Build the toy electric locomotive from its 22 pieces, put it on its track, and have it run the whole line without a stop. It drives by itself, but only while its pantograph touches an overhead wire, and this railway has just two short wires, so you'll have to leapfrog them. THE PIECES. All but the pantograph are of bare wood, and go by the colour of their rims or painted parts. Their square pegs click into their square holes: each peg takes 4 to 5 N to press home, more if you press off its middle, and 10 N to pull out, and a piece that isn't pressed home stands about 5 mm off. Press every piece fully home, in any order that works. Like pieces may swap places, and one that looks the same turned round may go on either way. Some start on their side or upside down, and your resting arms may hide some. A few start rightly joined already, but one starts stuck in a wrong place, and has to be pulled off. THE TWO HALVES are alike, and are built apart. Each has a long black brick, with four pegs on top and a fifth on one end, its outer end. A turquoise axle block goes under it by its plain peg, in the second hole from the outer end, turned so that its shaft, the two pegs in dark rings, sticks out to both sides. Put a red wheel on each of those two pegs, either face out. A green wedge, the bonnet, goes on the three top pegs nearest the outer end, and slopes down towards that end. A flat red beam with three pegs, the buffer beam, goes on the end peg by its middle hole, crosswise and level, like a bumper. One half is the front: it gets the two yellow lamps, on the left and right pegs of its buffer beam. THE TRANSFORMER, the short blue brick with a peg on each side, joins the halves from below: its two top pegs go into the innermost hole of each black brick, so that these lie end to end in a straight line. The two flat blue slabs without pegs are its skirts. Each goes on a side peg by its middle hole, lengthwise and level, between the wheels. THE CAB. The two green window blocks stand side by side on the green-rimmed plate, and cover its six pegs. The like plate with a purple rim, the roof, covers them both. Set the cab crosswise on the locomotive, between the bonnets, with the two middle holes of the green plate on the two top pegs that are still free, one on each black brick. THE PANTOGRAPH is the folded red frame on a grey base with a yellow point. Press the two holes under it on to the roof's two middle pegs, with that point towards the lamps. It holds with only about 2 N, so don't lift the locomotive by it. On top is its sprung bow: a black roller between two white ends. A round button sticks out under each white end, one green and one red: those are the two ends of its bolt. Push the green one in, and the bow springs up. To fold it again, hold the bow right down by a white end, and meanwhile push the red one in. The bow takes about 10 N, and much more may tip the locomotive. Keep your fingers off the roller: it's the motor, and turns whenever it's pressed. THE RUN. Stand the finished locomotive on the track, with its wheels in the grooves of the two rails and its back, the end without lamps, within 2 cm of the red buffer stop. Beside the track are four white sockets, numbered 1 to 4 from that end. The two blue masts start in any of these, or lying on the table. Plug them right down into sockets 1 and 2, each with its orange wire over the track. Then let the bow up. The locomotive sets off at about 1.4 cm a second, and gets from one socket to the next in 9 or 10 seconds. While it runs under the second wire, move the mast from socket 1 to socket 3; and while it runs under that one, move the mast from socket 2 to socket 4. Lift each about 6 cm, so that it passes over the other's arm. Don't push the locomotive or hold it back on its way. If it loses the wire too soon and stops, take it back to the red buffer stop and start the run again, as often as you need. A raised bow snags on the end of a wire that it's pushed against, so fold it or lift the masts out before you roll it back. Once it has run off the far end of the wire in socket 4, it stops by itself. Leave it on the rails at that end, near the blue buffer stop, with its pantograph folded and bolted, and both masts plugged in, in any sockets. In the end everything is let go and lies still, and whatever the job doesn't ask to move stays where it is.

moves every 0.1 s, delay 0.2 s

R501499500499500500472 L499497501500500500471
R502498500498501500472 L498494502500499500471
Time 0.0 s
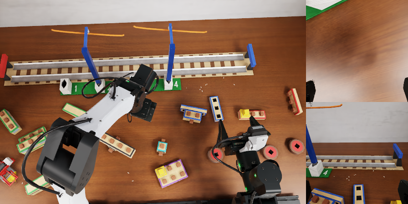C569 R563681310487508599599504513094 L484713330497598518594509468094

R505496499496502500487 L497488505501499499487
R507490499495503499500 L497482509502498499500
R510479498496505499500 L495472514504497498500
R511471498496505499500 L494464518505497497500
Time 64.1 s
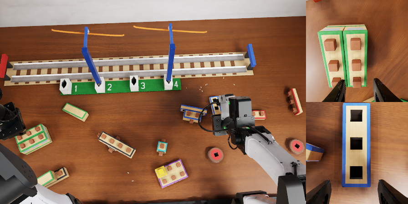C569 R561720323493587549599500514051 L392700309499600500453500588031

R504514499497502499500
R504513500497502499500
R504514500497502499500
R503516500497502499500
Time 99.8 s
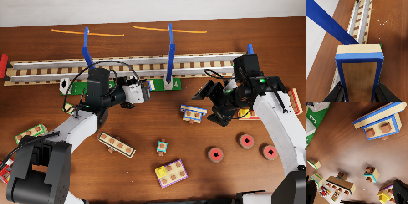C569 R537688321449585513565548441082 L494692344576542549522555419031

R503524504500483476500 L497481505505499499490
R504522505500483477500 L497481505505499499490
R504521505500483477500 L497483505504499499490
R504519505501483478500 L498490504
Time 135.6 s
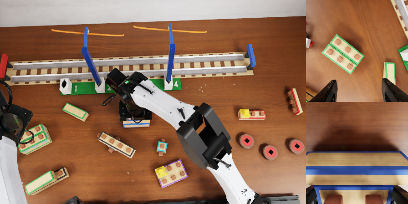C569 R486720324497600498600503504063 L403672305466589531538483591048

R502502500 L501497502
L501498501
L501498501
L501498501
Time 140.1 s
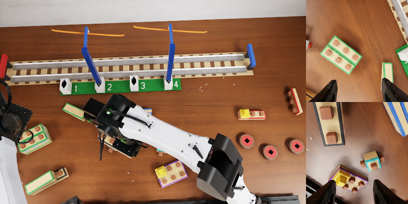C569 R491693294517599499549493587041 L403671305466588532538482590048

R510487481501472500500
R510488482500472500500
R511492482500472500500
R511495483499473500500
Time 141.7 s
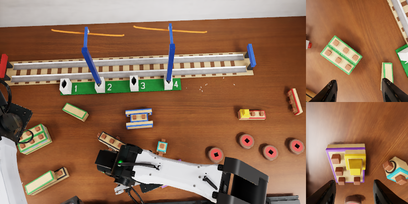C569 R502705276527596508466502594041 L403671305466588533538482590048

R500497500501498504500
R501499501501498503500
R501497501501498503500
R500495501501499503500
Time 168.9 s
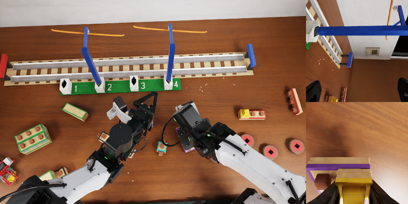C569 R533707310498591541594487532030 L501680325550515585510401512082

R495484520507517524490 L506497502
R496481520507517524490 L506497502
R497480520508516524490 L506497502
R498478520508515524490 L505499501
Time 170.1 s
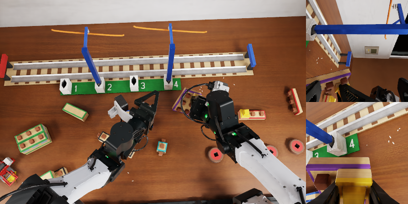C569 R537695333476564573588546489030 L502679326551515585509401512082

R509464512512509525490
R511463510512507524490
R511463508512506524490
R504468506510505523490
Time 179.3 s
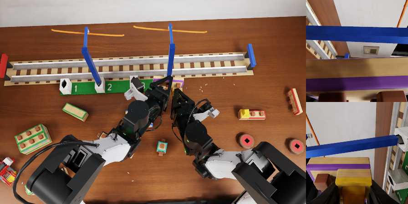C569 R518688335477510597492599488030 L513683341554513583506401512063

R499498501 L499503499
R499498501 L499504499
R499498501 L499503499
R499498501 L499503499
R499498501 L499503499
R499498501 L499503499
R499498501 L499503499
R499498501 L499503499
R499498501 L499503499
R499498501 L499503499
L499503499
R499498501 L499503499
R499498501 L499503499
R496498497500498500490 L495501504500497501490
R493499494500497500490 L491500508501495501490
R493498494500497501490 L491499508501495501490
R491497492500495501490 L489498511502494500490
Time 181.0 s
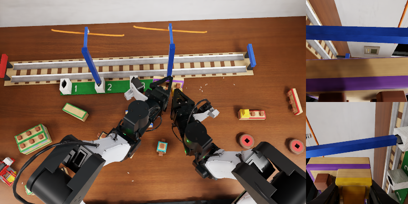C569 R518688335477511597492599487030 L513683341555514583506401512063

R488498490500494501490 L487497513502492501490
R487498489500492501490 L485497515502490501490
R486498489500492501490 L484497516502490501490
R485499487500491501490 L482496518503489501490
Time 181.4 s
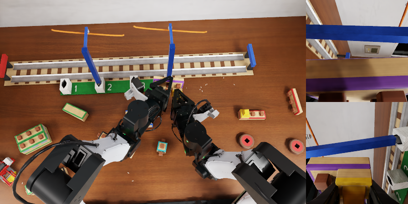C569 R518688335478511597492599487030 L513683341555514582506401513063

R483499485500490501490 L480496520503487501490
R481499483500489501490 L477495522503486501490
R481499483500489501490 L477495523503486501490
R481500483500489501490 L477495523503486501490
R481499484500489501490 L477495522503486501490
R488501488499491500490 L484495516503489501490
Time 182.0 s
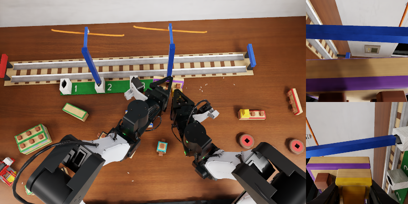C569 R517688334477511597492599487030 L512683342554514583506401513063

R499509494497496498490 L497490507504495500490
R501512495497498497490 L500489506504497499490
R503514496497499496490 L502489505504498499490
R503515496497499496490 L502489505504499499490
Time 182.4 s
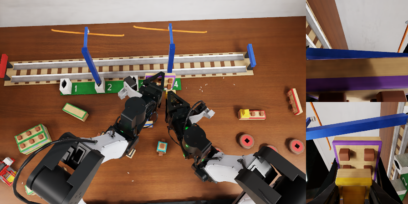C569 R512684332468507595489599489030 L507685346545516588507401514063

R503515496497499496490 L503489505504499499490
R503515496496499496490 L503489504504499499490
R503516496496499496490 L503489505504499499490
R504516496496499496490 L503488505504499499490
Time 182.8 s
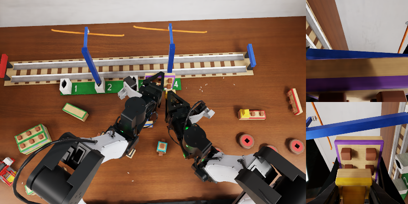C569 R512684332468506595488599490030 L507685346545516588507401514063

R504516496496499496490 L503488505505499499490
R504516496496499496490 L503488505505499499490
R504516496496500496490 L503488505505499499490
R504516496496500496490 L503487505505499498490
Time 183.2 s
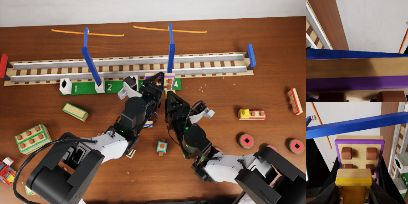C569 R511684332468507594489599489030 L507685346545517588507401515063

R504515496496500496490 L503486505505499498490
R504515497496500496490 L503486505505499498490
R505516499496500495490 L500487506504499499490
R505515501496500494490 L498489507503499499490
R506515505495501492490 L492492509501498500490
R506513509494501491490 L489493510500499500490
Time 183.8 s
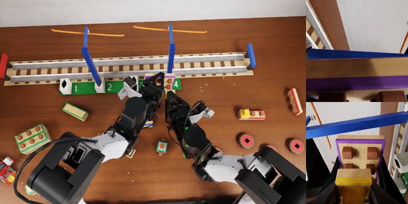C569 R511684332468507594489599489030 L506686346545517588508402516063

R508506516495502491490 L484493511498499501490
R510500522496503490490 L480492512496500500490
R513498525494503488490 L475489511495500499490
R516497526493503487490 L472484511496500498490
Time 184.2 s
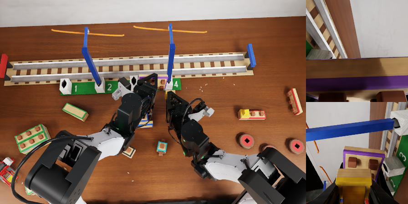C569 R513688334470517594496598481030 L500693348540529587513404526063

R515494523495502490490 L479479510498501497490
R517494523494501489490 L479481507497501496490
R522498523491501487490 L477483504495501495490
R524497523492502488490 L475484504495501495490
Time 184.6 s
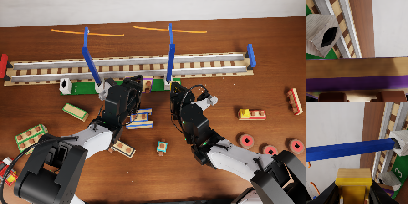C569 R517688341476528593506596472030 L488699349537544582514410542063

R526495523491502489490 L474482502495500493490
R529499522489501488490 L474482499494500492490
R528500520490501489490 L478480499496500492490
R531501519489501490490 L479479497495499491490
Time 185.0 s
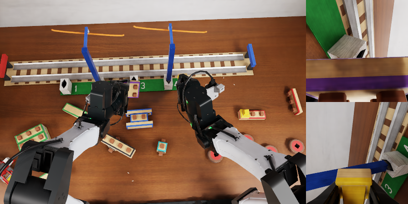C569 R525688348483543589516590459030 L476704346535558573511420558063

R535507517486501489490 L478479493494499490490
R532509515487501491490 L482477496497499490490
R533513513486500492490 L483476496498498489490
R536517511483500492490 L484477492496498488490
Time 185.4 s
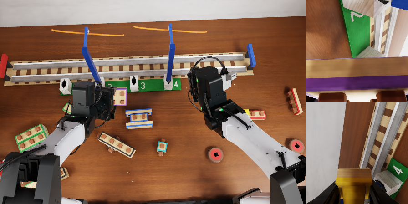C569 R535686353491555583522582447030 L465707340536568563504431572063

R534517510484500493490 L486477493497498490490
R536514507484500494490 L486474494498497489490
R538513503482500495490 L485473492497496488490
R536512502484500496490 L486475495499496489490
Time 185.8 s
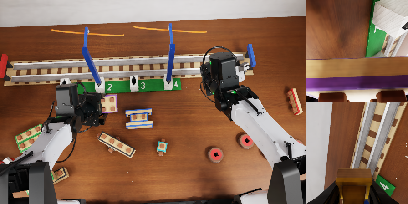C569 R546688356497568573525571434030 L457707333540574555493443582063

R536510501485500497490 L480475499499495491490
R537511496482500498490 L473477500497493493490
R537511495483500499490 L469477502498493495490
R535508494485500501490 L466479506500494498490
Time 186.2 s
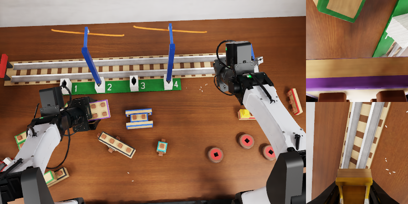C569 R558688355501580560525558422030 L450705327544576548480456588063

R532508490484500502490 L463483506499495500490
R533507488484500503490 L459488506497495501490
R524508492488499502490 L470491508
R524508490488500503490 L469492506500498502490
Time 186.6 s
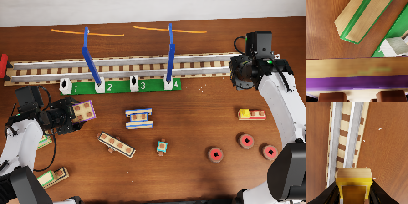C569 R569688352502589546521545413030 L437702324542579544468467589063

R524508485486500504490 L465492501498498503490
R530507482484501505490 L457492500496496503490
R524507487488500504490 L466493504499499504490
R522513487489500506490 L466494500499499504490
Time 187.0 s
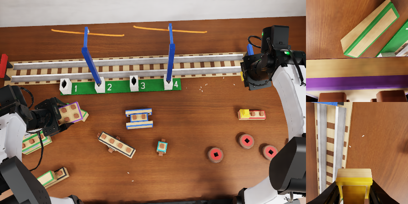C569 R577686347500594534517534408030 L427701321541582540462476589063

R521519483487501508490 L464494494496498503490
R525523478485502509490 L457494491495497502490
R519520484488501507490 L465495497498499504490
R518525483489501508490 L468496495499499503490
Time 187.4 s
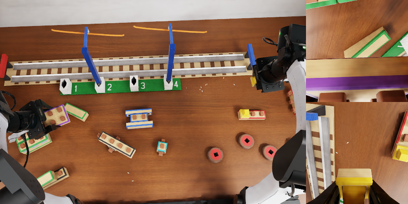C569 R585687342495597524512525404030 L416700317541585535457484589063

R518531480488501510490 L470495490497499502490
R521538474486503512490 L465494487496498501490
R518543470485503513490 L466495488497499501490
R512543469486502513490 L471495490498500502490
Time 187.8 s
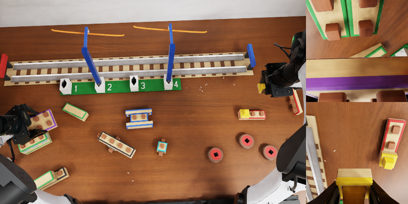C569 R592691338490598517507518402030 L407698312541586531452492588063

R507541468486502513490 L476496492499500502490
R503533474488501511490 L482497497500501503490
R500530478490500509490 L485499499500501503490
R498530481491500508490 L488499500
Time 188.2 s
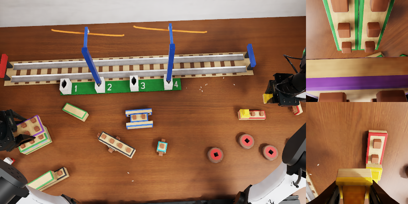C569 R597700333482598510501510401030 L400697307543586528449498586063

R498531481492500508490 L489499499
R499530482492500507490 L489499500500501502490
R499527483492500506490 L489499501
R498523485493500506490 L490500503501501503490
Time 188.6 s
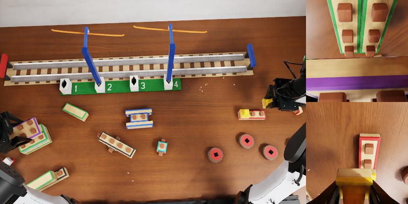C569 R598704330478597507500507400030 L398696305544586527449499586063

R498523486493500506490 L492500503501501503490
R498524486494500505490 L493500504501501503490
R497526485493500505490 L493499504501501503490
R496524484493500505490 L493499504501501503490
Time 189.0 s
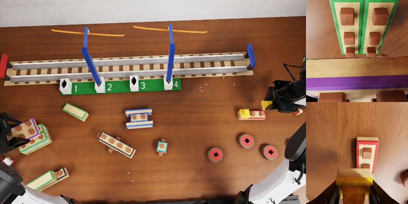C569 R598706330477597506500507400030 L397696305544586526449500586063

R497521485493500505490 L493500504501501503490
R497519486493500505490 L493500504501501503490
R497518486493500505490 L493500504501501503490
R497518486493500505490 L493500504501501503490
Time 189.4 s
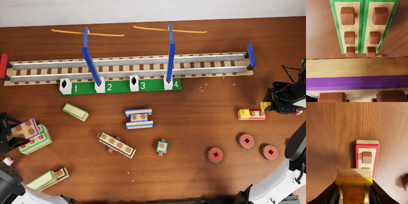C569 R598708329477597506500506400030 L397696305544586526449500586063

R497517486494500505490 L493500505501501503490
R497517486494500505490 L493500504501501503490
R498514488495500504490 L495501503
R498510491496500503490 L495501503
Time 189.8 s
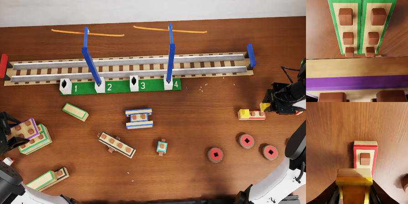C569 R598710329476597505500505400030 L396696305544586526450500586063

R498510491496500503490 L496501503
R498510491496500503490 L496501503
R498510491496500503490 L496501503
R498510491496500503490 L496501503
R498510491496500503490 L496500503
R499508492496500503490 L496500503
R499505495 L497500503
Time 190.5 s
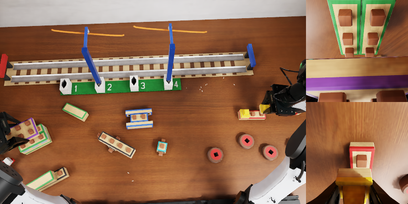C569 R598711328475597503500503400030 L396696305544586526450500586063

R499501498 L497500503
R499500498 L497500503
R499500498 L497500503
R499500498 L498500503
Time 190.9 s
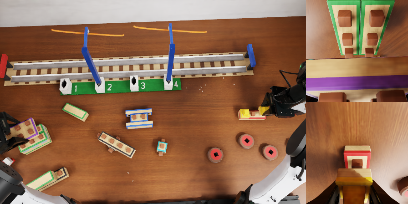C569 R598713327473596502500502400030 L396696305543586526450500587063

R499500498 L498500502
R499500498 L498500502
R499500498 L498500502
L498500502
L498500502
L498500502
hold
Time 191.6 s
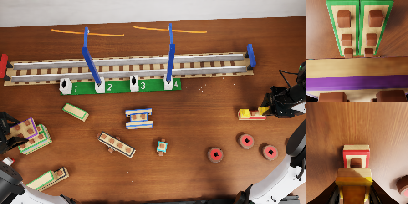C569 R598713326473596501500501400030 L396696305543586526450499587063

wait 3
R501502500
R502503500
R502504500
R502505500
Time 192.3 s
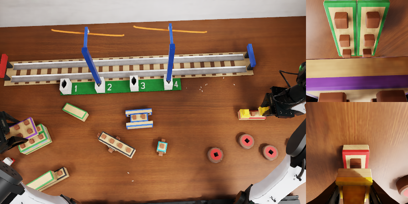C569 R598713326473596501500501400030 L395696305543587526450499587063

R502503501
R501502501
R501501502
R501500502
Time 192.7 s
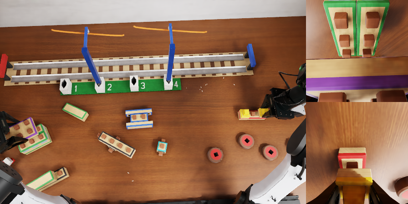C569 R598714325472596500500500400030 L395696305543587526450499587063

R501500503
R501500503
R502500503
R502500503
R501500503
R502500503
R502500503
R501500503
R502500503
R502500503
R501500503
R501500503
R501500503
R501500504502499500490
R501499505
R501499506503500500490
R501499507503500500490
R501498506503501500490
R501498505
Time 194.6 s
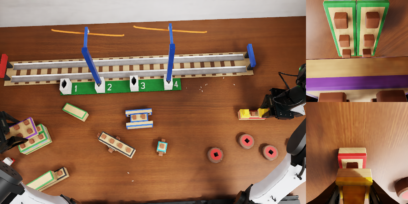C569 R598714326471596500500500400030 L395696305543587526450499587063

R501498504
R502499504
R502499503
R502499503
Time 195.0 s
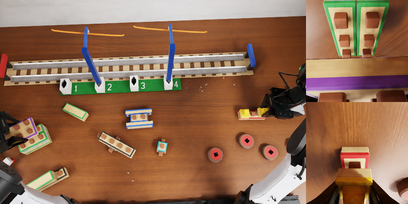C569 R597714326471596501500501400030 L395696305543587526450499587063

R502499503
R501499503
R501499503
R501499503
R501499503
R501499503
R501499502
R501498501
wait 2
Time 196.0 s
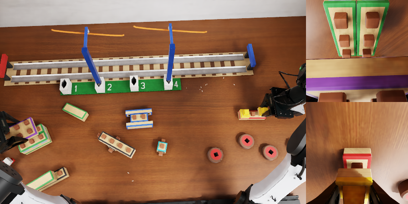C569 R598714327471596502500502400030 L395696305543587526450499587063

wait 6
R500500501
R500502500500500500490
R499504500499500500490
R499506498
R498508498497500501490
R498509497497500502490
R498509497497500502490
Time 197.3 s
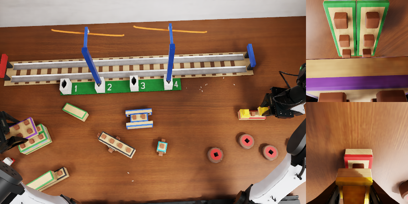C569 R598714327471596503500503400030 L395696305543587526450499587063

R498507498
R498507497
R498507497497500501490
R498507497497500501490
R498507497
R498507498
R498507497
R498507497
R498507497
R498507497
R498507497
R498507497
R499503499499500500490
R500500500500499500490
R500496500501499499490
R501493502502499498490
R501493502
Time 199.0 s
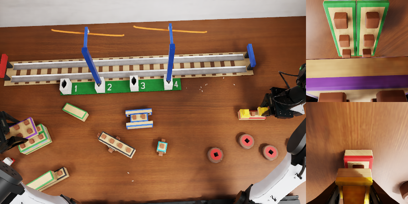C569 R598715327471596502499502400030 L395696305543587526450499587063

R501493502
R501493502
R501493502
R501493502
R501493502
R501493502
R501493502
R501493502
R501494502
R501495501
R501498500
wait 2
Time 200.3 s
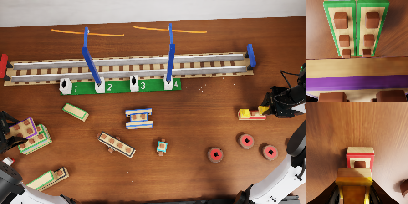C569 R598713327472596504499504400030 L395696305543587526450499587063

hold
R501501499
R501502498499500500490
R500503496498500500490
R500504496497500500490
R500504496
R500504497
R499503497
R499503497
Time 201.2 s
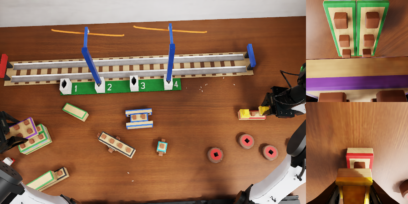C569 R598713327472596504499504400030 L395696305543587526450499587063

R500503497
R500503497
R500503497
R499503497
R499503497
R500503498
R500503498
R499503498
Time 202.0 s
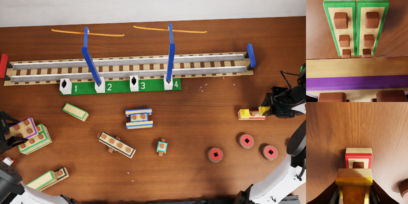C569 R598714327472596503499503400030 L395696305543587526450499587063

R499503498
R499503498
R500503498
R500503498
R500503498
R499504498
R499504498
R498504497
R498505497498500501490
R498505497
R499504497
R499504497
R499505497
R498505498
R498504498
R499504498
R499505497
R499505498
R499505498
R499504498
R499504498
R499505498
R499505498
R499505498
R499505498
R499505498
R498506497
R498507497497500501490
R499509497497500501490
R499509498497500501490
R499510498497500502490
R499509498497500502490
R499508499
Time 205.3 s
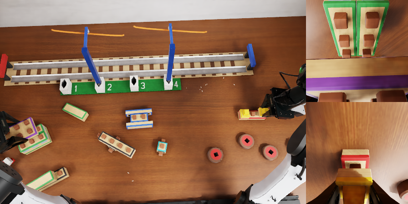C569 R598715326472596501499501400030 L395696305543587526450499587063

R499505500
R500504500
R500503500
R500503500
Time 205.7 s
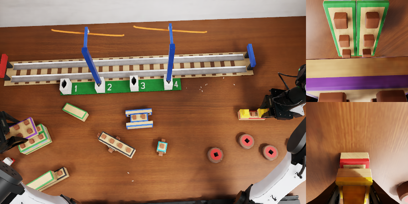C569 R598716326471596500499499400030 L395696305543587526450499587063

R500503500
R499503500
R499503501
R500503501
R500502501
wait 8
